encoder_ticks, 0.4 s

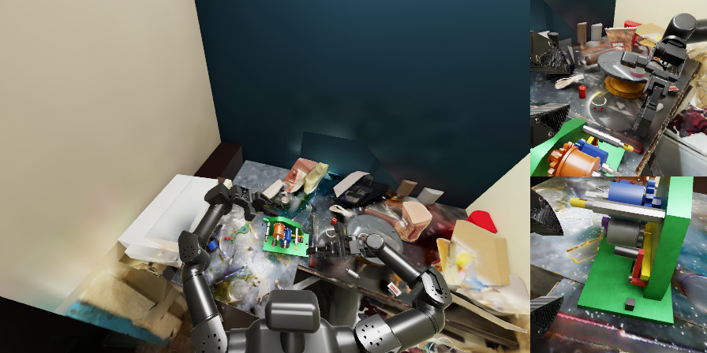R joints -81 -74 86 -101 -146 53 -18, 417 -177 96, 17 68 -71, 6 -72 -69, 69. L joints -94 30 -78 -55 24 -53 -66, 540 -1 328, -1 -83 -55, -22 54 -81, 35. Camera -75 76 1192, 70 -1 -71, -2 -100 0
1125,1208,3031,895,386,2650,1848,69,980,2387,1161,1423,2323,1441,1301,35

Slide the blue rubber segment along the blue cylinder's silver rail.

1125,1208,3031,895,386,2650,1848,70,1013,2447,1211,1418,2368,1477,1373,34
